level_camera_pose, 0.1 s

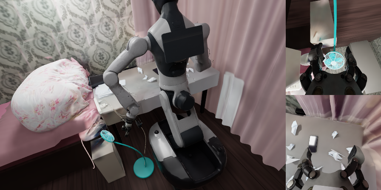R 216 682 1595, -37 59 72, 88 -2 47, 121. L -299 1024 790, -42 85 -30, 32 -17 -93, 68. Camera 915, -9 62 78, 99 14 0
R554670649463559572588498547121 L425756447458585470532483407068

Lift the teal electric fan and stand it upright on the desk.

L420760444457585469532482407059
